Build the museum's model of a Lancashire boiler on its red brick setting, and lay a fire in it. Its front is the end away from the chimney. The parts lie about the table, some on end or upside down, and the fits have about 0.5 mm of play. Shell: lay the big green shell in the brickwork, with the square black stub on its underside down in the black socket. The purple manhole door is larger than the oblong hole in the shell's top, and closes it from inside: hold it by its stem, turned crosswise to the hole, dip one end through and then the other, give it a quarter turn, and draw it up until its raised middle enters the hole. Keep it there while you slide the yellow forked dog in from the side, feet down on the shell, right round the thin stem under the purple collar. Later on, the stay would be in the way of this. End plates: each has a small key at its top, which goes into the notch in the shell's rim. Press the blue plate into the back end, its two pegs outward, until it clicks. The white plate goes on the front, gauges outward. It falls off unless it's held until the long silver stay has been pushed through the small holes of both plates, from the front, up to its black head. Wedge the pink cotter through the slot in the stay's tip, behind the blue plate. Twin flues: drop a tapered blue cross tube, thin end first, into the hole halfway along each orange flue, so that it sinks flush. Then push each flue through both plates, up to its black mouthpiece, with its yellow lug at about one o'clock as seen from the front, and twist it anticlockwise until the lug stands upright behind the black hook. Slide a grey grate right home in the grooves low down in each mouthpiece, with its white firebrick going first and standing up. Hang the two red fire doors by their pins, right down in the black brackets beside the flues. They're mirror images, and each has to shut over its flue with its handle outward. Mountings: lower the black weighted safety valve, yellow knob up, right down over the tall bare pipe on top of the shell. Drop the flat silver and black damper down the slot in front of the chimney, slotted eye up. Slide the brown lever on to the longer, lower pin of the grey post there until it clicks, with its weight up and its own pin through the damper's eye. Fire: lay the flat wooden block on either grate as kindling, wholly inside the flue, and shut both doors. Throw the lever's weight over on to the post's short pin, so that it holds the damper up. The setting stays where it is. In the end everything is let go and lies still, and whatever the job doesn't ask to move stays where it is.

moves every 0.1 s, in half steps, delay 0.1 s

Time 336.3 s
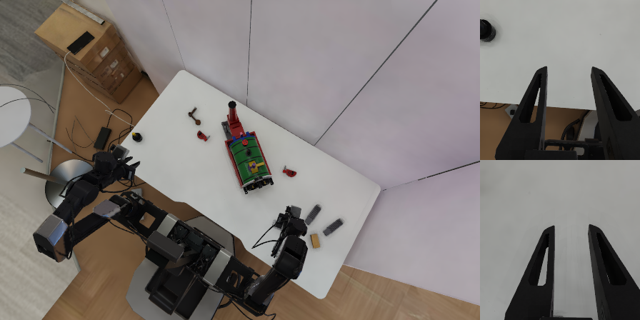C575 R561817275525563574595498469026 L397767317531574560588501453035

R591498421493550508500
R586500414493550508500
R582502409492552509500
R576506411493550508500
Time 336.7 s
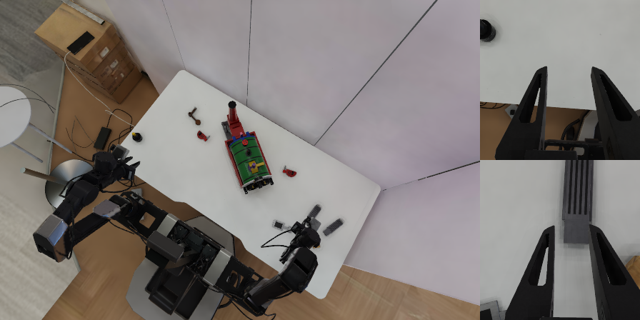C575 R579817259544569558579501438026 L397767317531574560588501453035

R571508415492548506500
R549514439494532505500
R531518465496518505500
R515516487498508504500
